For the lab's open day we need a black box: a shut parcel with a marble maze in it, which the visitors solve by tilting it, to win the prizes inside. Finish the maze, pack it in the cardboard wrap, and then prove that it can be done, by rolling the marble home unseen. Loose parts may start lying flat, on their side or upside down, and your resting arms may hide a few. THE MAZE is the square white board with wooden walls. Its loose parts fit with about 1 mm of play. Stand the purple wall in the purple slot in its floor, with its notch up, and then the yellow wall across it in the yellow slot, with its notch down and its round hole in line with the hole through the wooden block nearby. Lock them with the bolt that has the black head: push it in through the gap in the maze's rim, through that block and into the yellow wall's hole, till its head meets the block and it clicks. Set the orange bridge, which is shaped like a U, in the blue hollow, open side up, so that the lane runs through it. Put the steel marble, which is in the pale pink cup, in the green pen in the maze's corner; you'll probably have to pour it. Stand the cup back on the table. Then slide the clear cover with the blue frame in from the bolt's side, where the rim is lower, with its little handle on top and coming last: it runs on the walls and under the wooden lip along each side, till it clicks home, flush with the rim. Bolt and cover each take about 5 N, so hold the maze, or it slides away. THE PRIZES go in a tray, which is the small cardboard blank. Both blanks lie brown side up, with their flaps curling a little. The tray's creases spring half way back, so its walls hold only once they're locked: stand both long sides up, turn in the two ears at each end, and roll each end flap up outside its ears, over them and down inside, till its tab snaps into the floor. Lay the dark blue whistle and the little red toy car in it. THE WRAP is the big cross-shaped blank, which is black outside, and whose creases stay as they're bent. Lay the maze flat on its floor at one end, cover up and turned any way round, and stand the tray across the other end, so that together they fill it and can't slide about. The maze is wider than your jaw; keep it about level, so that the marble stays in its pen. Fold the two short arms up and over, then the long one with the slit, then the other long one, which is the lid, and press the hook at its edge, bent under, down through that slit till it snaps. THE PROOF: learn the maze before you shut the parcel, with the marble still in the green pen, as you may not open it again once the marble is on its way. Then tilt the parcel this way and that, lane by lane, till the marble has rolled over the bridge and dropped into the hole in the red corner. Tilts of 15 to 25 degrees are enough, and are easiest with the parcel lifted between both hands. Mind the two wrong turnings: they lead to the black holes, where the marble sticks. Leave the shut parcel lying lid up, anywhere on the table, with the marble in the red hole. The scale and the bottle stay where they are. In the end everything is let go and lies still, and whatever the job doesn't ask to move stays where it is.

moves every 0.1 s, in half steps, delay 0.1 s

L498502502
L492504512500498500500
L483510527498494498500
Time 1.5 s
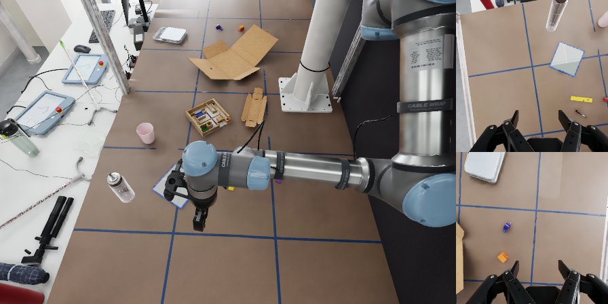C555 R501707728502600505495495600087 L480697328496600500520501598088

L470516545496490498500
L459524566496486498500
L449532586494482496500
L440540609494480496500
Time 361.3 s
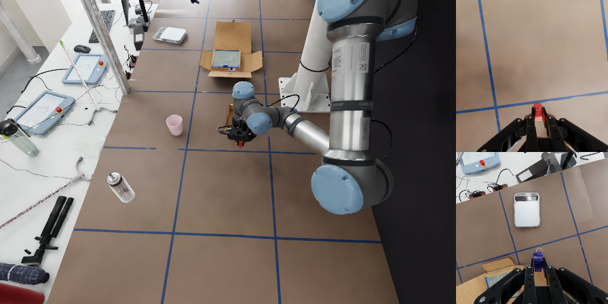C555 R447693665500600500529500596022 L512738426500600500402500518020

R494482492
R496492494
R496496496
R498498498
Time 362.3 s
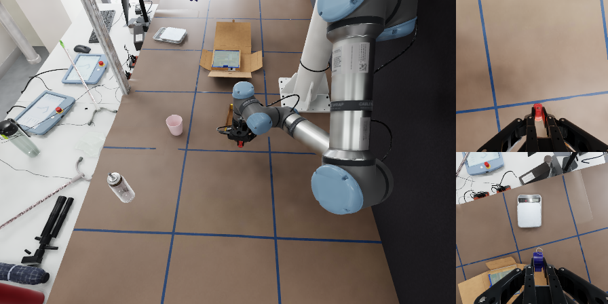C555 R445689663500600500527500596022 L512738426500600500402500518020

R465592283510430494490
R470582305510438496490
R479608233510418494490
R489582290508436496490
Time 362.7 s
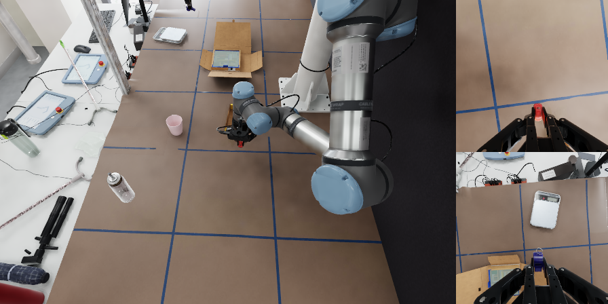C555 R442696647502600503509497600022 L512738426500600500402500518020

R508608207508416494490
R515584269506434496490
R545610176506410494490
R542586244504430496490
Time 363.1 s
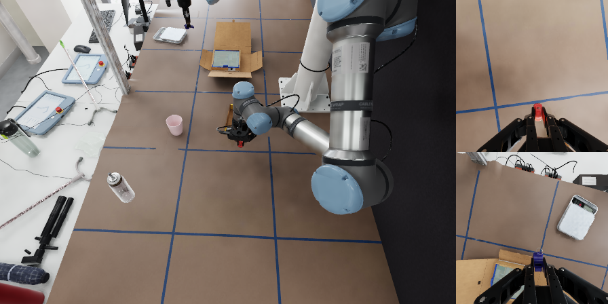C555 R441708614502600508475493597022 L512738426500600500402500518020

R538564304502448496490
R575580227500428496490
R563562285500444496490
R619584177498416496490
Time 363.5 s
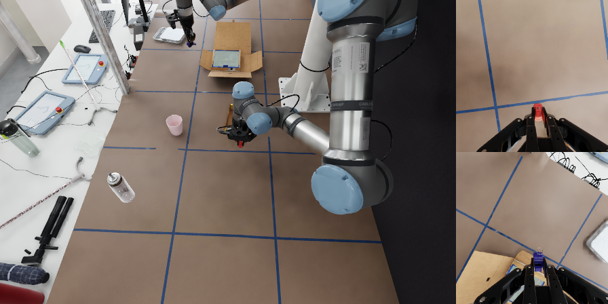C555 R446718585502600509449493586022 L512738426500600500402500518020

R601566240498434496490
R584548300498450498490
R631554236494434496490
R608540295496448498490
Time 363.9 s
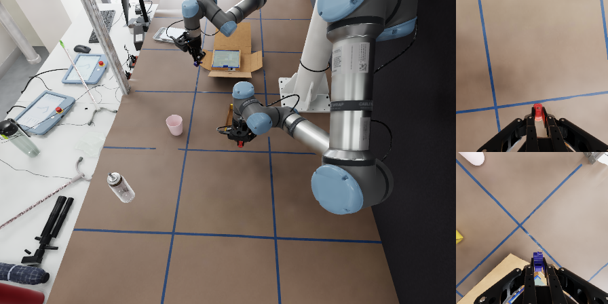C555 R457726554501600509427494569022 L512738426500600500402500518020

R668546211492426496490
R639534272494442496490
R609524327494456498490
R648520292492446498490
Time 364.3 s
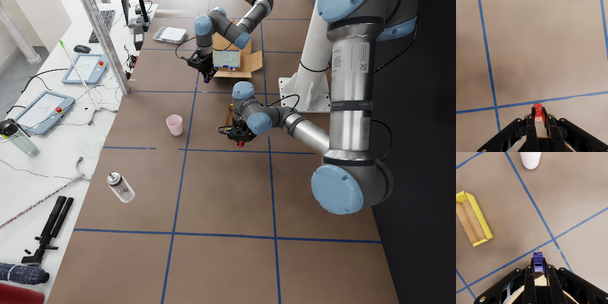C555 R472731525500600506412497548022 L512738426500600500402500518020

R683514264490440498490
R660510299492448498490
R668504301490448498490
R636500344492460498490
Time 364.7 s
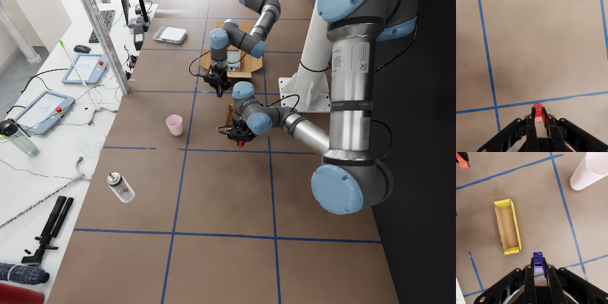C555 R490733501500600503404499528022 L512738426500600500402500518020

R600498392494472498490
R565498431496482498490
R537498462498490498490
R521500479
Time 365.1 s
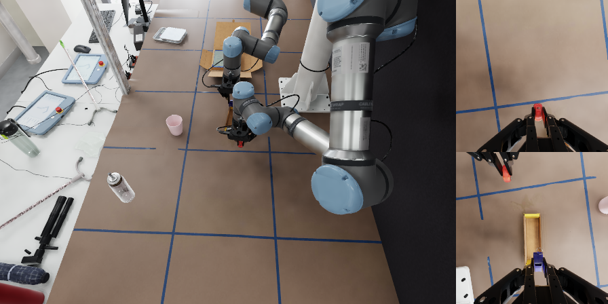C555 R503732486500600500401500515022 L512738426500600500402500518020

R512500490
R508502494
R506502496
R504502498
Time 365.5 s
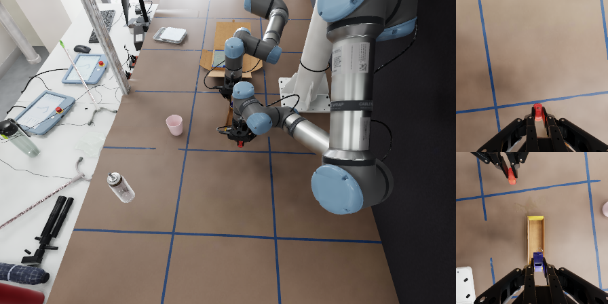C555 R504732484500600500401500514021 L512738426500600500402500518020

hold
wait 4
R498510502
R498520502
R498530502
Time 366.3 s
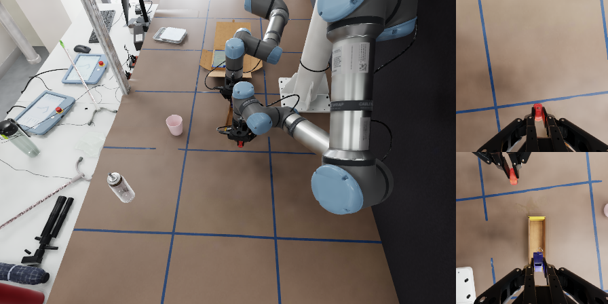C555 R505733484501600500401501513021 L512738426500600500402500518020

R500536502
R500538502
R500536502
R500534502
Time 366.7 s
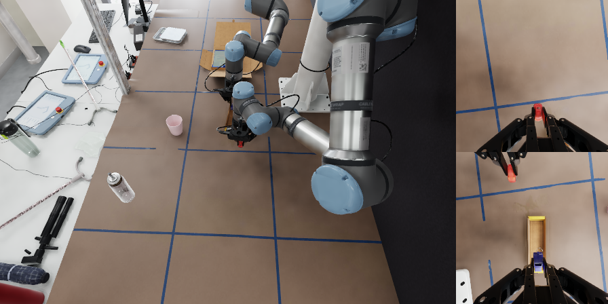C555 R505736484501600500401501513021 L512738426500600500402500518020

R500532504
R502528504
R502526504
R502524504
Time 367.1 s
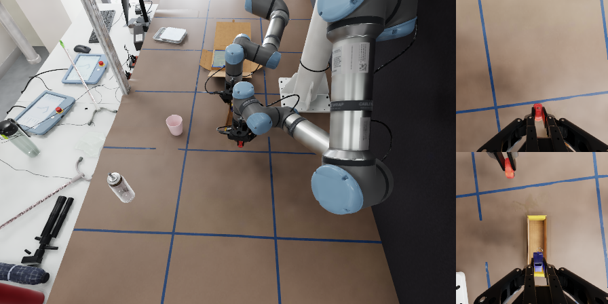C555 R505739484501600500401501513021 L512738426500600500402500518020

R500520504
R500520502
R500518502
R500518502
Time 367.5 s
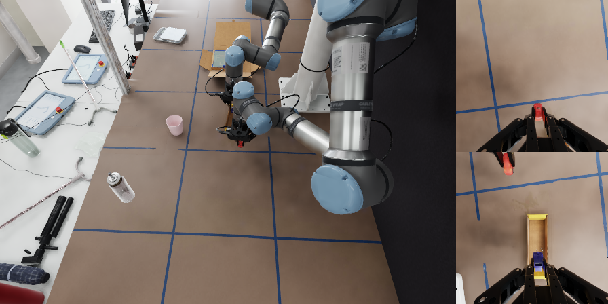C555 R505742484501600500401501513021 L512738426500600500402500518020

R500516502
R500514502
R500512502
R500510502
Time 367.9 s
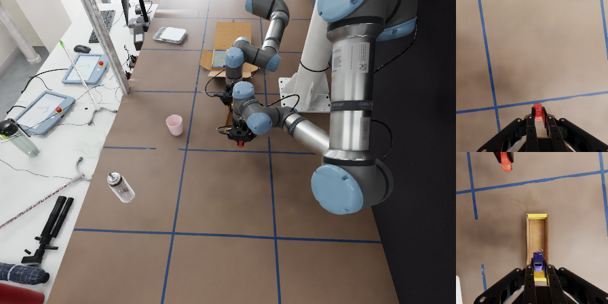C555 R505743484501600500401501513021 L512738426500600500402500518020

R500510502
R502510502
R502510502
R502510502
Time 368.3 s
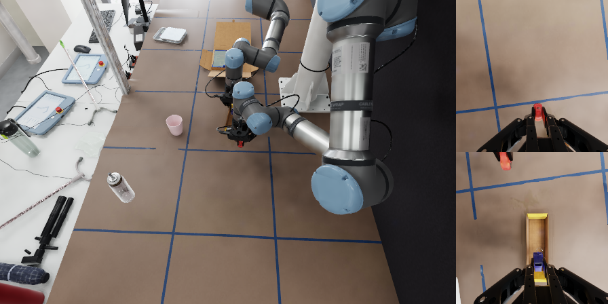C555 R505744484501600500401501513021 L512738426500600500402500518020

R500510502
R500510502
R500512502
R500512502
